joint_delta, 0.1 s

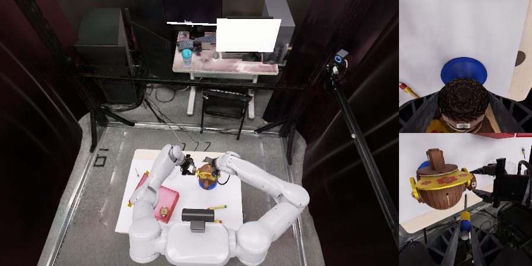R joints -20 -40 14 -114 -27 -7 64, 434 -54 351, 38 35 -86, 22 87 44, 11. L joints 46 -72 -46 -54 -160 -6 78, 474 52 161, -8 -48 -87, 99 -16 0, 58. Camera -105 -16 1518, 54 3 -84, 4 -100 -1

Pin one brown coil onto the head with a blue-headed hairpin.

R515467485521478466513489 L500500500500500500500459
